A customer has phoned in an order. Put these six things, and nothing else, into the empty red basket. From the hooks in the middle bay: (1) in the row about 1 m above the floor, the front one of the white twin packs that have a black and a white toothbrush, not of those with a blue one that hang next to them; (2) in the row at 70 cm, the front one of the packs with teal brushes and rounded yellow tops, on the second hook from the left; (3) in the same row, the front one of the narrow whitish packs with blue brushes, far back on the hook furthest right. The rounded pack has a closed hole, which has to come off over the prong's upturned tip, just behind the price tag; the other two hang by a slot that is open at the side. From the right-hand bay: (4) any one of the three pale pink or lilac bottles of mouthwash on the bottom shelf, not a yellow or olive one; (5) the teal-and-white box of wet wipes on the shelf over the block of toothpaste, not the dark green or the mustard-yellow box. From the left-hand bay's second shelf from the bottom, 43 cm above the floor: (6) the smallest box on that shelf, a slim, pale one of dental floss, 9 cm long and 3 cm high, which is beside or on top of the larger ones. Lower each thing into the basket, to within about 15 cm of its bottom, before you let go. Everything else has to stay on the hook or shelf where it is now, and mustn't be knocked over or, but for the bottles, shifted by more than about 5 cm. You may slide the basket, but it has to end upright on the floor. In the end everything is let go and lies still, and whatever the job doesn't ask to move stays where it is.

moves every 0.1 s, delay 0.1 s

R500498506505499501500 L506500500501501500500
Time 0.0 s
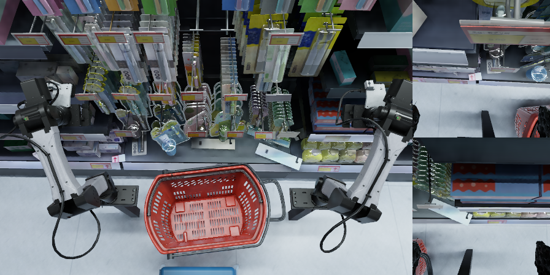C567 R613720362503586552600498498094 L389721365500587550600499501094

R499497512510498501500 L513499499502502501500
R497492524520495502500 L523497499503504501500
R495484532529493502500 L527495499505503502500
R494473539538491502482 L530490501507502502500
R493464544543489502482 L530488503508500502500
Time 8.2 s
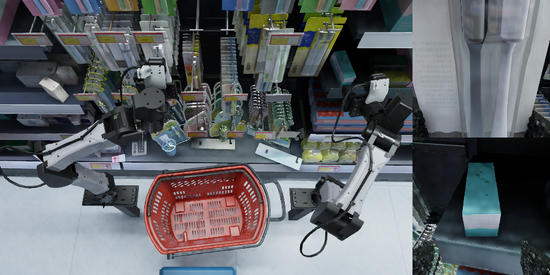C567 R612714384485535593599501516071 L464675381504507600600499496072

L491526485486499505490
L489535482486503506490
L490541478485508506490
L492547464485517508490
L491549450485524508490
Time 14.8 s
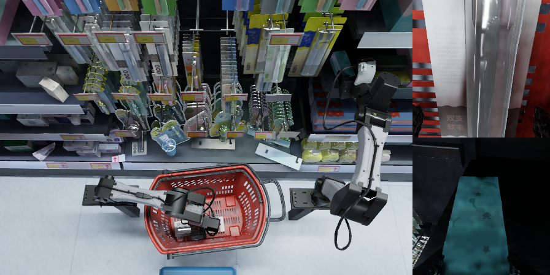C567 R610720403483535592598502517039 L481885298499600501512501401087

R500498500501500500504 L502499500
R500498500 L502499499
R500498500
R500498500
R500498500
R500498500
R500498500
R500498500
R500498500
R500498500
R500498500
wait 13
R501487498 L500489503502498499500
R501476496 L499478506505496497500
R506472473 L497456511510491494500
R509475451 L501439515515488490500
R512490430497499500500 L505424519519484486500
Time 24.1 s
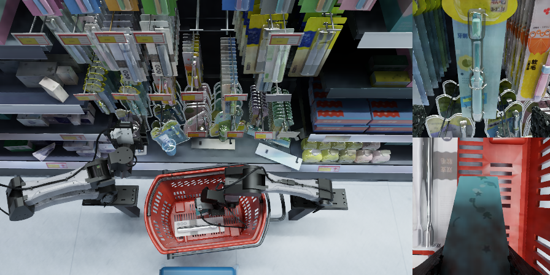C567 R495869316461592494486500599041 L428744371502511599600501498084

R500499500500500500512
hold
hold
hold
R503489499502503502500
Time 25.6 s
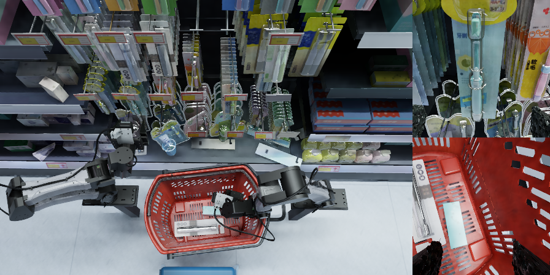C567 R510824318445576536528476593060 L428744371502511599600501498083

R534421570519535523506 L500505509
R537430577519535521509 L500508516
R539435584518536519506 L504507521501502498500
R540440586518535519509 L507506523502503496500
R538440584518533519506 L510502523503504495500
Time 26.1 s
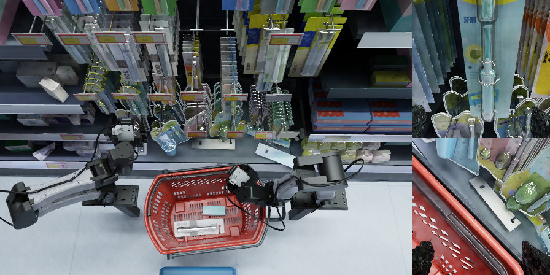C567 R521798342450552569567472569074 L425750376497514599600506502083

R538441583518531519507 L511498522505505494500
R538440580518530520500 L511494521506505493500
R539440578518528520500 L510491520507505493500
R539441574518527520500 L510488520507504493500
R536445567517524519500 L509486520507504493500
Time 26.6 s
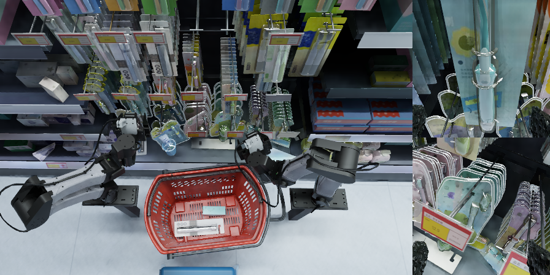C567 R536781375474531592592479533082 L425756384498516599600507501083

R531447560517521519500 L508485519507503493500
R522452551516517518500 L508482518507503493500
R517460544514514516500 L508478517508503493500
R512471532511510512500 L508476516508503493500
R509477524509507510500 L509475515509503493500
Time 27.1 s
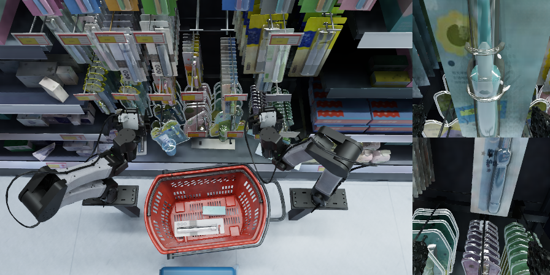C567 R549767397496513599600492505082 L425759389498519598600507500083

R504483514507504507500 L510474512509503494500
R501488508505502505500 L509474509508502494500
R500490505504501504500 L508474508508501494500
R500491504504501504500 L507475507508501494500
R500492504504501503500 L506477507508501494500
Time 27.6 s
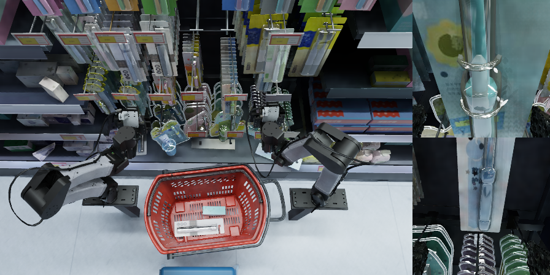C567 R551764400499509600600496501082 L426759391500518598600506499083

R500492504504501503500 L506477506507501495500
R500493503503501503500 L505480506506501495500
R500494502502501502500 L504486504505500497500
R500496501 L502494501503500498500
L500499500
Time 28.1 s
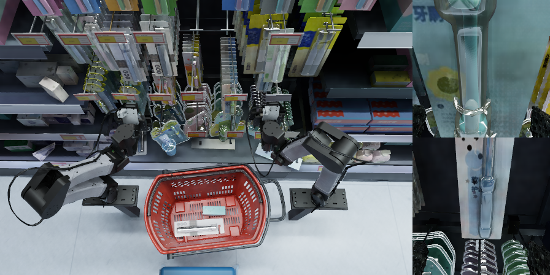C567 R550762402500505600600498500082 L428753393501512599600501498083

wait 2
L499502499
L500502499
L500502499
L500502499
L499502499
L499502499
L500502499
L500502499
L499502499
L499502500
L499502500
L500502499
L500502499
L500502499499500501492
L499502500499500501492
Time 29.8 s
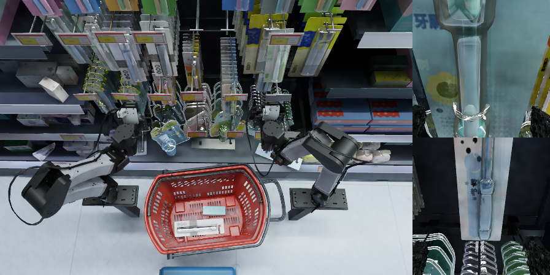C567 R551762402500505600600499500082 L428752393502511599600501498082

L499502500499500501484
L499503500499500501484
L500503499499500501484
L500503499499500501484
L500503500499500501484
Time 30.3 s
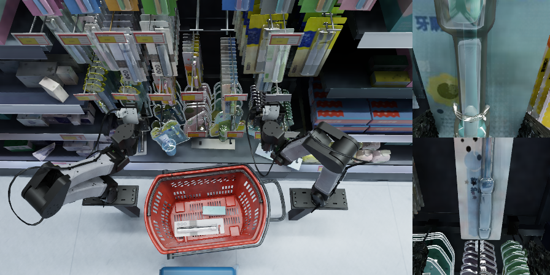C567 R551762402500505600600498500082 L428752393502511599600501498058

L499502500499500501484
L499502500499500501492
L500502499499500500492
L501502500499500500492
L501502500
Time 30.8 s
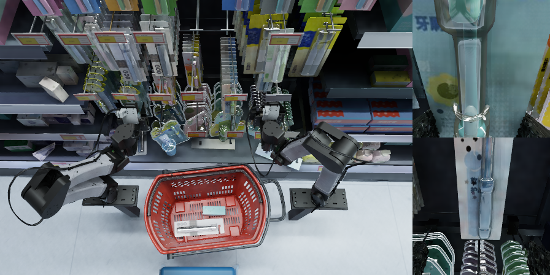C567 R551762402500505600600498500082 L428752393502511599600501498057

L500502500
L500502500
L499502500
L499502500
L500502500
L500502500
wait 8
L500499494
L500497488
L500494482
L499491480
L499491479
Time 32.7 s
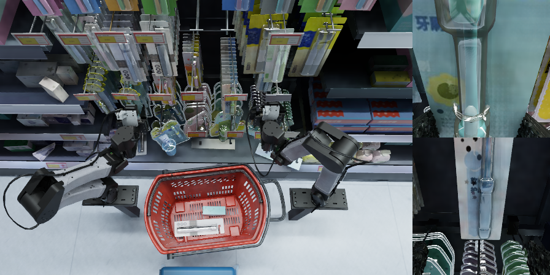C567 R551762402500505600600498500082 L428752389502513599600501498057

L499493479
L498500480496499501490
L498505481491499502490
L496509482486498500490
L496506483485496498490
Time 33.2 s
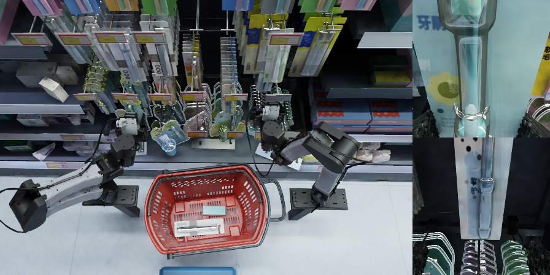C567 R551762402500505600600498500082 L429753381504520598600504495057

L496510483487496497490
L495517482488496497490
L494517477491496497490
L495510473495495496490
L502506470496498497490
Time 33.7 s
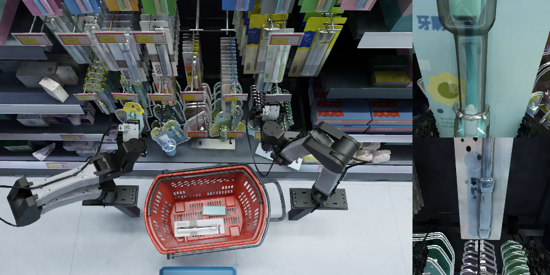C567 R551762402500505600600498500082 L428764372504540591600506493057

L506506470496499498490
L523513471494504502490
L539523472491509506490
L551530469489513508490
L559531465487516506490
